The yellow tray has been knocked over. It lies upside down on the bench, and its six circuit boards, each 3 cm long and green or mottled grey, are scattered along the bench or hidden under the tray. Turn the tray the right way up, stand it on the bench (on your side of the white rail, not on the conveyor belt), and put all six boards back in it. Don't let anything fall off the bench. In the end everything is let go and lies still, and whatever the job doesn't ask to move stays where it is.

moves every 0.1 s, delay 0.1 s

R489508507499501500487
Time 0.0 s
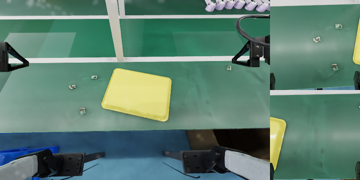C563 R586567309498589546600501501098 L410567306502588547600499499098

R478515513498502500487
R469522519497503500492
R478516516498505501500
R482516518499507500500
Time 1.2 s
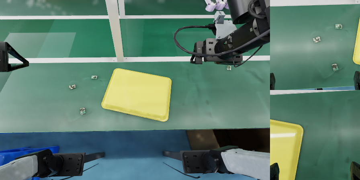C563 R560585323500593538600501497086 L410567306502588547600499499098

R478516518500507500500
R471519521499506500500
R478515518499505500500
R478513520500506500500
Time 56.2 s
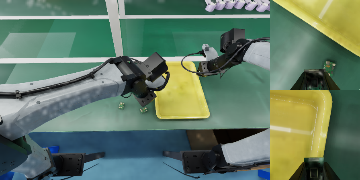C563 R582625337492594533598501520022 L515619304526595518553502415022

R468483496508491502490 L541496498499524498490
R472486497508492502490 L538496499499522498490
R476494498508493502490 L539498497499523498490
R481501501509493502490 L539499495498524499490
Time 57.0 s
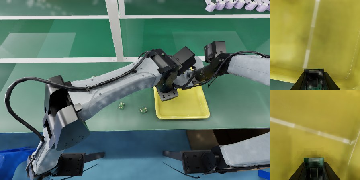C563 R572635333488594532595501531022 L537623307532594509519503402022

R492501510508496502490 L515526495498518499490
R492492509507497503490 L511520494498515497490
R492492509507497503490 L509514495499512496490
R492492509507497503490 L508512497499510495490
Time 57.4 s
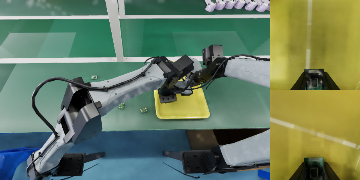C563 R572637333488594533595501532021 L539632306531595504506502400022

R492492509507497503490 L507512497499509496490
R492492509507497503490 L507511498498508496490
R492492509507497503490 L507510498498507496490
R492492509507497503490 L506511498498506496490
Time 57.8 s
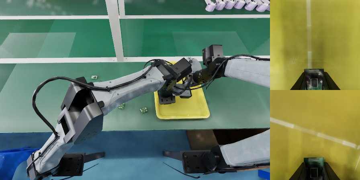C563 R572637333488594533595501533021 L540634306532595503501503400022

R492492509507497503490 L505513497498506497490
R492492509507497503490 L505512497498506497490
R492492509507498503490 L506508498498506497490
R492492509507498503490 L505506498497505497490
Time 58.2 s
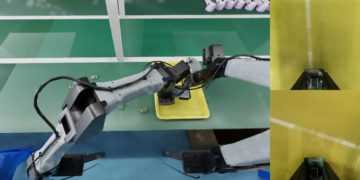C563 R572637333488594533594501533022 L540637306532595503499503400022

R492492509507498503490 L504504497497504497490
R492492509507498503490 L504502497497504497490
R492492509507498503490 L504501497497503497490
R492492509507498503490 L504501497497503498490
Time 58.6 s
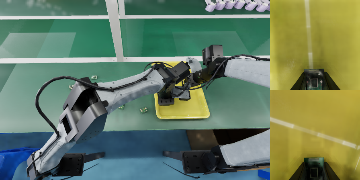C563 R572637333488594533594501533022 L540638306533595502498503400022

R492492509507498503490 L504501497497503498490
R492492509507498503490 L504501497497503498490
R492492509507498503490 L504500498497503497490
R492492509507498503490 L503500498498503497490
R492492509507498503490 L503500498498503498490
R492492509507498503490 L503500499498502498490
R492492509507498503490 L502500498498502498490
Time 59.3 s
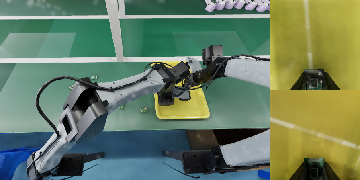C563 R572637333488594533594501533022 L541638305533594501497502400022

R492492509507498503490 L503500498498502498490
R492492509507498503490 L502500499498502498490
R492492509507498503490 L502500499498502498490
R492492509507498503490 L503500499498502498490
R492492509507498503490 L503500499498502498490
R492492509507498503490 L502500499498502498490
R492492509507498503490 L502500499498502498490
R492492509507498503490 L502500498498502498490
R492492509507498503529 L503500498498502498540
R492492509507498503529 L502500499498502498540
R492492509507498503525 L502500499498502498532
R497492510507499501500 L502500499498502498500
R498492510507499501500 L502500499498502498500
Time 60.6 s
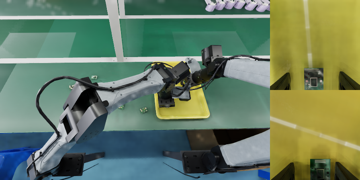C563 R570637332485593532594503534049 L541638305533594501497502400061

R498492510507499500500 L502500499498502498500
R498492510507499500500 L502500499
R498478510507499500500 L502479499
R499464510506499500500 L503457499499502499500
R493453507506499500500 L493442503
R488443502505500500500 L479438506499501501500
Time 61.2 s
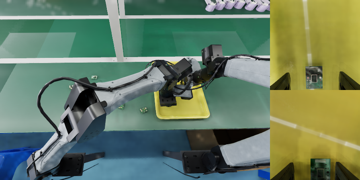C563 R570635333485594532594503535050 L543629306536593502496503400061

R481450493504500499500 L460462507497500504500
R476460486503500499500 L450472511497500504500
R476470483 L450476513
R477477483502503500500 L454475513501501499500
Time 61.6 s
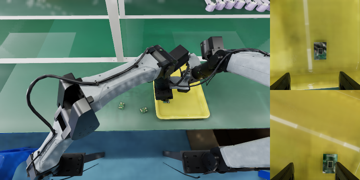C563 R564627331486594531593502538050 L530625310529596498498499400061

R478481481502504500500 L459476513502502498500
R478483480502504500500 L463477513503503497500
R478484481502504500500 L464478515503503496500
R479483482503504501500 L462480515503503496500
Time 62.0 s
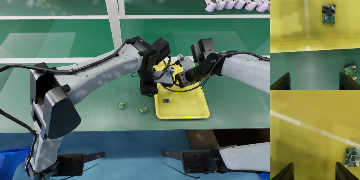C563 R556627325486595529592502538050 L516623314526596498499498400061

R479484483503504501500 L462480515502502496500
R479484482503504501500 L462479515503503496500
R478484482503504500500 L462479515503503496500
R479484482503504501500 L462481513503503497500
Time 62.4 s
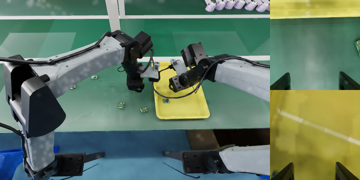C563 R549627320487595527592501538050 L504622319526597498500498400061

R479484482503504501500 L461481513502503497500
R480484483502505501500 L461482512502503498500
R480484483502505501500 L461483511502503498500
R480485483502505501500 L459483509501503498500
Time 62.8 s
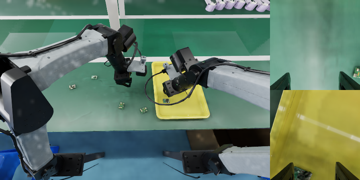C563 R541628314489596525592501538050 L489621326526597500500500400061

R480485483503504501500 L458483508501503499500
R480485484503504501500 L459483508501503499500
R480485483503504501500 L459484507501503499500
R480486483502505501500 L458484506501504499500
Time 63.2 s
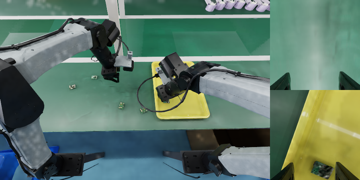C563 R534628308490597523592500539050 L476620332525597500501500400061

R480486484502505501500 L459485506500504499500
R480486485502505501500 L458484506500503499500
R479487486502505501500 L459484507501503499500
R478487487502505501500 L462483508501503499500
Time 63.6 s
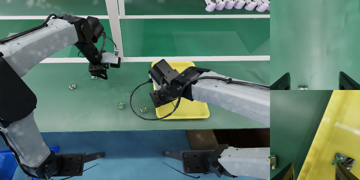C563 R527629302492597521592499538050 L461620336523597499501499400061

R476486488503505502500 L462484510501503499500
R476485488503505502500 L461487511501503499500
R476485489503505502500 L461494509500503500500
R476485488502505502500 L468513505498503500500
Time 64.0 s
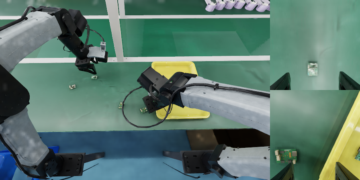C563 R521629297493598520592499538050 L450617341523597503502503400061

R476486488502505502500 L477527502497504501500
R478486488502504502500 L485533501497504501500
R485485493502504502500 L491526500498503500500
R492484498503504502500 L494522500
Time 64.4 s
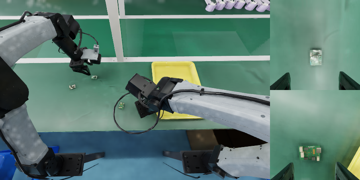C563 R513630292493598518592499538050 L442625342522598499500499400061

R497484502503504502500 L495519501
R498484503504503503500 L496519500
R498484503504503503500 L497517500
R497484503504502503500 L497515500
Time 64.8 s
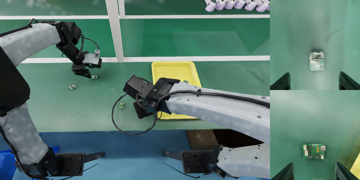C563 R513630291494598518593499536050 L441631342522598500499501400061

R497484503504502503500 L497513499
R497484503504502503500 L497512499
R497484503504502503500 L497512497
R497484503504502503500 L497512497
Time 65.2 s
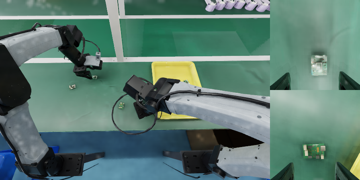C563 R513630291494598518593499536050 L441634343522597501499502400061

R497484503504502503500 L497511496
R497484503504502503500 L497508497
R497484503504501503500 L497505496
R497485503504501503500 L497503496
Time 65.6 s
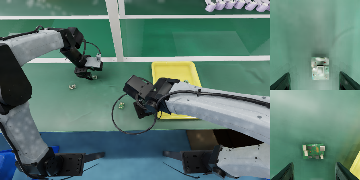C563 R512629292494598519594499535050 L441636343522597502499502400061

R498488502503500502500 L497503495
R499492501 L497503495
R499494500 L497503495
R499494500 L497503495
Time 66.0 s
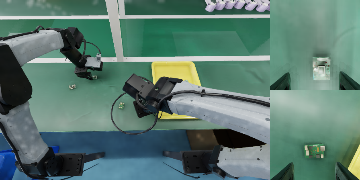C563 R512628292494598521594499534050 L441636344522597502499502400061

R499494501 L497503494
R499494501 L497503494
R499494501 L498502495
R499494501 L498502496
R499494501 L499501496
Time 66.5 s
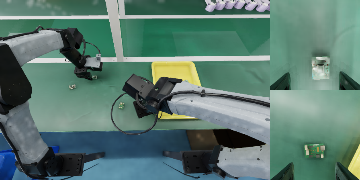C563 R512627292494598521594499534050 L441636343522597501499502400061

R499494501 L499501496
R499495501 L499501496
R499497500 L499501496
L499501496
L499501496
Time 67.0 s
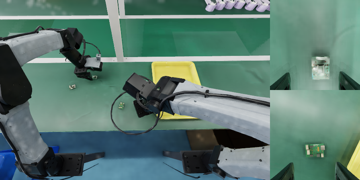C563 R512626292492597522594500534050 L441636343522597501499502400061

L499501496
L499501496
L499501496
L500501496
L500501496
L501504495
L502506496
L503508496
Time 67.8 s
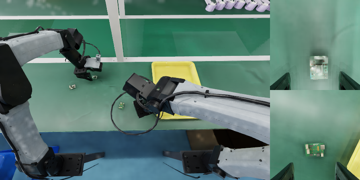C563 R512626292493597522594499535050 L440637342522598499499500400061

L505508499
L505506501
L505503503
L504501504
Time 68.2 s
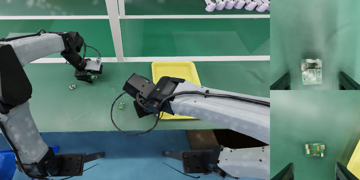C563 R512626292493597522594499535050 L440639340522598498499498400061

L504501504
L504501504
L504501504
L504501504
L504501504
L504501504
L503501504
L503501503
L503501502
L503501501
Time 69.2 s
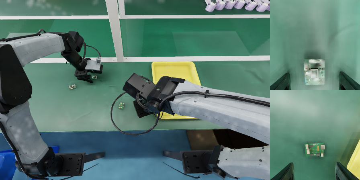C563 R512626292493597522594499535050 L440639341522597500499500400061

L503501501
L503501501
L503501501
L503501501
L503500501
L503500501
L503501501
L502501501
R500510500 L502500500
R499517499 L502500500
R500523499 L502500500
R501522498 L502501500
R501523498 L502500500
R501521499 L502500500
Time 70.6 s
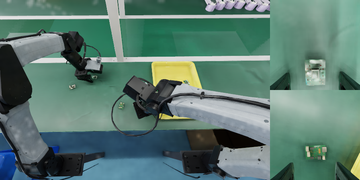C563 R511629292492597522594500535050 L440639341522597500499500400061

R501521498 L502500500
R502521498 L502500500
R502520498 L502500500
R502519498499500499500 L502500500
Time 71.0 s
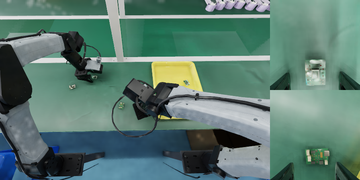C563 R511632292492597522594500535050 L440639341522597500499500400061

R503519498 L502501500
R502517498
R503514498
R503512498
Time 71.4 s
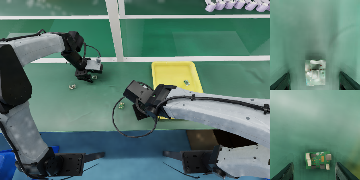C563 R511635292491597522594500535050 L440639341522597500500500400061

R504511497
R504511497
R504511497
R505511497
R505511497
R505511497
R505511497
R504511497
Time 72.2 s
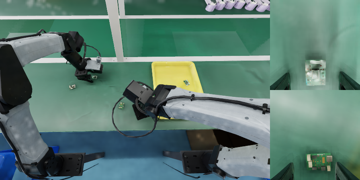C563 R511635292491597523594500535050 L440639342522597500500500400061

R504510497
R502506498
R501504499
R501503499
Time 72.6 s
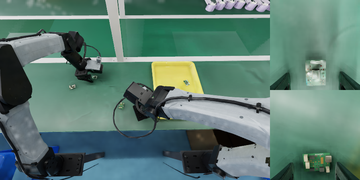C563 R512637292492597522594500535050 L440639342522597500500500400061

R501503499
R501503499
R501503499
R501503499
R501503499
R501503499
R501502499
hold
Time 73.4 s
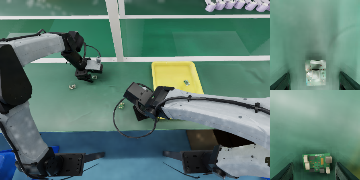C563 R512638291493597521594499535050 L440639342522597500500500400061

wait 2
R501503502
R502505503
R502505503
R501503503
